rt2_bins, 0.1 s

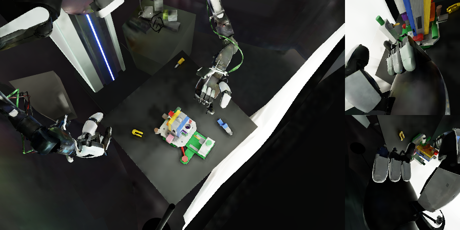R 326 -259 177, 1 99 -14, -55 12 83, 54, tips 35 114 71, 39 35 78, 22 74 5, 36 74 -9, 47 74 -25. L 570 85 149, 95 -31 -4, -26 -68 -68, 35, tips 43 -103 76, 42 -41 78, 28 -73 16, 41 -70 3, 56 -67 -11. Camera 691 -271 1244, -19 19 -96, 70 71 0

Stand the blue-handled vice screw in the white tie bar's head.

0 128 128 128 128 128 128 92 128 128 128 128 128 128 128 128 128 128 128 128 128 128 128 131 129 124 119 145 138 144 128 128 128 128 128 128 128 128 128 128 128 128 128 128 128
